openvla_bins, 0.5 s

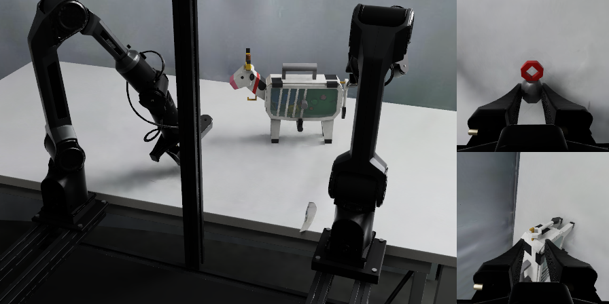R 301 -182 1458, -17 26 95, -1 96 -27, 31. L -102 11 1427, 25 72 65, -57 65 -50, 28. Camera 740, 0 -87 -49

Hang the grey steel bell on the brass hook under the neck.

128 128 128 128 128 128 77 145 116 134 107 135 62 0
